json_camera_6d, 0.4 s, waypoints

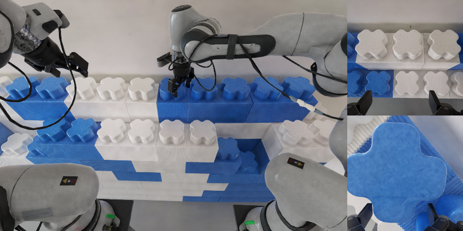R 38 -111 799, 4 67 74, 69 -55 47, 89. L -331 -133 552, 3 25 97, 100 1 -4, 90. Camera 1603, -2 -67 -74
{"right": {"position": [0.038, -0.111, 0.799], "rotation": [-0.723, -0.492, 0.485, 0.690, -0.552, 0.468], "gripper": 0.089}, "left": {"position": [-0.331, -0.133, 0.552], "rotation": [0.021, -0.969, 0.245, 0.999, 0.012, -0.038], "gripper": 0.090}}

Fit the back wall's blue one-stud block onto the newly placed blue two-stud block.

{"right": {"position": [0.034, -0.105, 0.808], "rotation": [-0.711, -0.513, 0.481, 0.703, -0.535, 0.468], "gripper": 0.089}, "left": {"position": [-0.331, -0.133, 0.552], "rotation": [0.021, -0.969, 0.245, 0.999, 0.012, -0.038], "gripper": 0.090}}
